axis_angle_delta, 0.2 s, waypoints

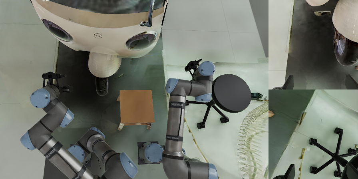R 416 -502 541, 13 -23 -96, 47 -85 26, 87. L 374 312 566, 48 0 -88, 1 -100 1, 88. Camera 7 6 1596, 32 -11 -94, -3 -99 10

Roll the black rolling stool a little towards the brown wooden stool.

right position: 1.5 -11.2 -1.3; rotation: -0.09 0.58 0.81 19.2
